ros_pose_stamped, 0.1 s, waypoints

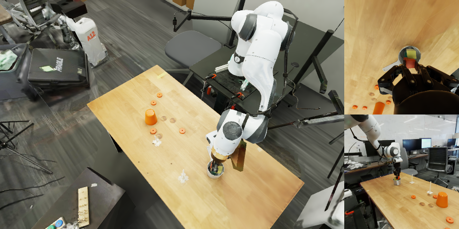R 612 372 87, -1 -2 -100, 85 53 -2, 35. Camera 1015 536 1042, -37 -45 -81, -78 62 0
pose: {position: {x: 0.6123, y: 0.3724, z: 0.0870}, orientation: {x: 0.483, y: 0.875, z: -0.010, w: 0.003}}
gripper: {position: 0.0348}

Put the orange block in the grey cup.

pose: {position: {x: 0.6148, y: 0.3756, z: 0.0730}, orientation: {x: 0.490, y: 0.872, z: 0.000, w: 0.000}}
gripper: {position: 0.0000}
